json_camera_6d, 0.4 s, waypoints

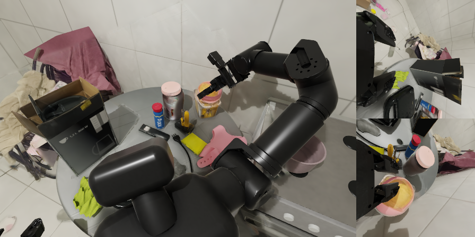R 126 -120 987, -48 32 82, 70 -42 57, 32. L -470 312 579, -25 -18 95, 96 -21 21, 82. Camera 808, -1 -68 -73
{"right": {"position": [0.126, -0.120, 0.987], "rotation": [-0.527, -0.850, 0.021, 0.702, -0.421, 0.574], "gripper": 0.032}, "left": {"position": [-0.470, 0.312, 0.579], "rotation": [-0.158, -0.962, -0.221, 0.956, -0.205, 0.209], "gripper": 0.082}}

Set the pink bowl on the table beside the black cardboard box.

{"right": {"position": [0.126, -0.116, 0.994], "rotation": [-0.528, -0.849, 0.023, 0.703, -0.422, 0.572], "gripper": 0.032}, "left": {"position": [-0.470, 0.312, 0.579], "rotation": [-0.158, -0.962, -0.221, 0.956, -0.205, 0.209], "gripper": 0.082}}
